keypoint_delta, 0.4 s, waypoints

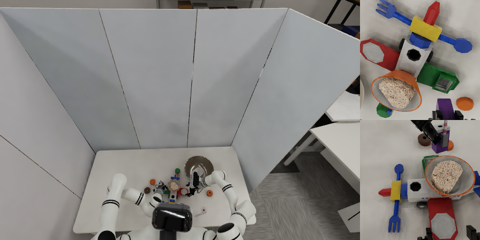R 71 1228 438, -53 84 5, 10 0 100, 59. L -115 1187 443, 0 80 60, -95 19 -25, 24. Camera 1295, 1 75 66, 100 -1 0

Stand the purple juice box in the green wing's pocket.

R500500500500500496501500505 L504501488520497506490512484
